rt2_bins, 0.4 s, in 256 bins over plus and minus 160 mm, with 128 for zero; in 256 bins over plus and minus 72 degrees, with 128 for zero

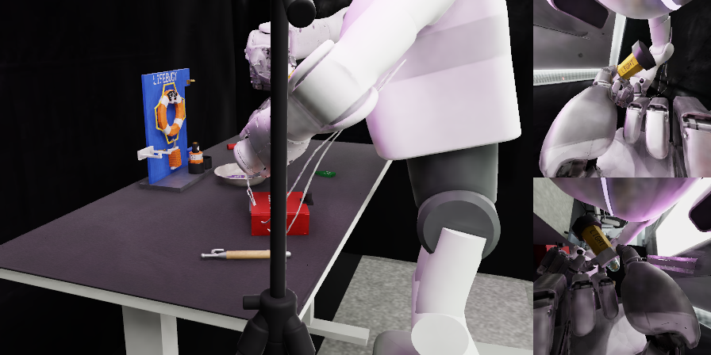R 310 16 294, -86 49 -16, -46 -58 68, 38, tips -53 -72 197, -50 -121 197, -28 -78 95, -8 -81 90, 11 -88 80. L 300 35 258, -45 -58 68, 39 -81 -43, 48, tips -54 71 192, -52 129 193, -28 84 91, -7 86 85, 10 93 75. Camera -27 1183 391, 30 -91 -28, -95 -31 0

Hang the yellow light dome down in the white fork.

0 128 128 128 128 128 128 255 128 128 128 128 128 128 128 128 128 128 128 128 128 128 128 119 116 142 126 128 128 119 128 128 128 128 128 128 128 128 128 128 128 128 128 128 128
